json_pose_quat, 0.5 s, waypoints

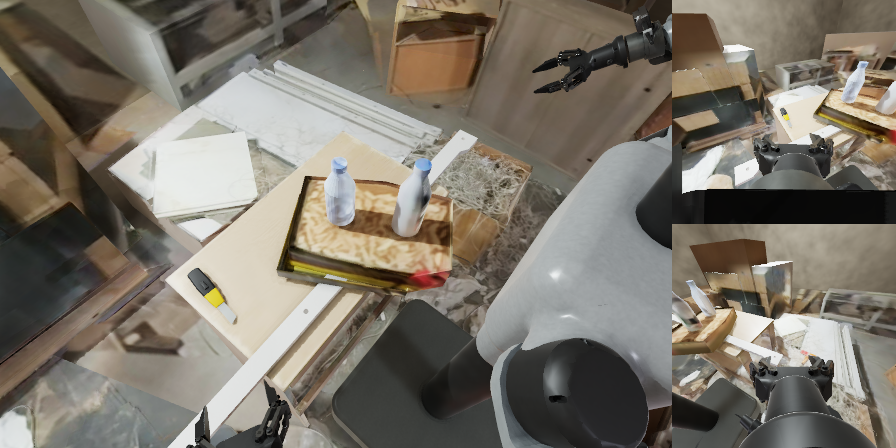R 295 -581 195, 72 37 -59, 46 -89 0, 89. L 300 439 204, 74 -34 -58, -42 -91 -1, 89. Camera 128 412 802, 36 -42 -83, -75 -66 0
{"right": {"position": [0.295, -0.581, 0.195], "rotation": [0.105, -0.866, -0.211, -0.441], "gripper": 0.089}, "left": {"position": [0.300, 0.439, 0.204], "rotation": [0.094, 0.867, -0.193, 0.449], "gripper": 0.089}}

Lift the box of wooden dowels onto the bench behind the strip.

{"right": {"position": [0.301, -0.559, 0.138], "rotation": [0.012, -0.865, -0.310, -0.393]}}
